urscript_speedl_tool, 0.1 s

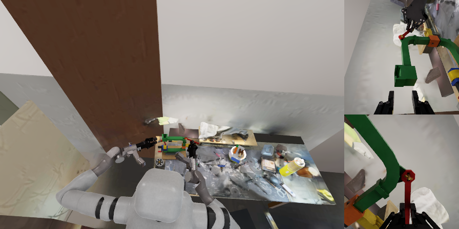R 171 994 588, 5 -6 100, 58 -81 -8, 10. L -99 942 563, 89 10 45, -4 99 -13, 32. Camera 1193, 2 76 65, 100 -2 0

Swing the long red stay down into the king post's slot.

speedl(in_tool([-0.004, -0.007, 0.001, 0.03, -0.03, 0.10]), a=5) # right
rq_move(255) # right
speedl(in_tool([0.000, 0.000, 0.000, 0.00, 0.00, 0.00]), a=5) # left
rq_move(141) # left
